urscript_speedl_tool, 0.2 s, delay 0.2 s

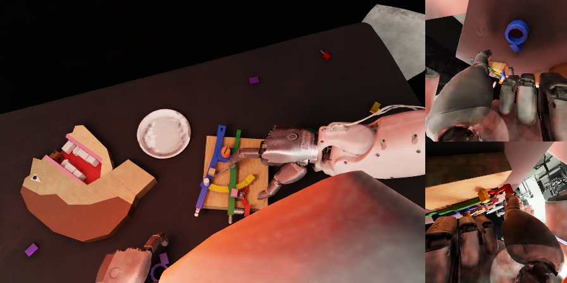R 83 718 199, -55 77 -33, 66 15 -73, 78, tips -66 -47 199, -64 -141 200, -28 -77 96, -8 -81 89, 9 -88 81. L -96 742 25, 40 90 19, -37 -3 93, 57, tips -61 59 197, -58 128 198, -29 79 95, -10 81 92, 9 87 82. Camera 801, 0 93 37, 100 0 0

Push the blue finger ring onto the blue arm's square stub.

speedl(in_tool([0.000, 0.000, 0.000, 0.00, 0.00, 0.00]), a=5) # right
rq_move(37) # right
set_thumb([0.000, 0.000, 0.000]) # right
set_index([0.000, 0.000, 0.000]) # right
set_middle([0.000, 0.000, 0.000]) # right
set_ring([0.000, 0.000, 0.000]) # right
set_little([0.000, 0.000, 0.000]) # right
speedl(in_tool([0.050, -0.012, -0.010, -0.04, -0.09, -0.16]), a=5) # left
rq_move(101) # left
set_thumb([0.000, 0.000, 0.000]) # left
set_index([0.000, 0.000, 0.000]) # left
set_middle([0.000, 0.000, 0.000]) # left
set_ring([0.000, 0.000, 0.000]) # left
set_little([0.000, 0.000, 0.000]) # left
